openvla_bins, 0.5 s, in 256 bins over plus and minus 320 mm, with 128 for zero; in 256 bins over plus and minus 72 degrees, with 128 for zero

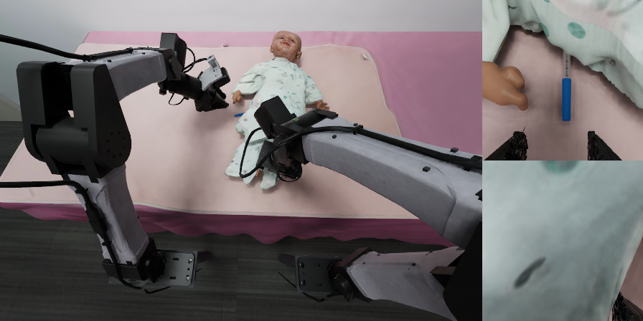R 95 17 550, -2 24 97, 94 32 -6, 57. L -56 -189 608, 73 11 68, 26 87 -42, 35. Camera 561, -1 -41 -91

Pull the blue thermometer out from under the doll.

160 113 106 114 119 114 46 128 128 128 128 128 128 94
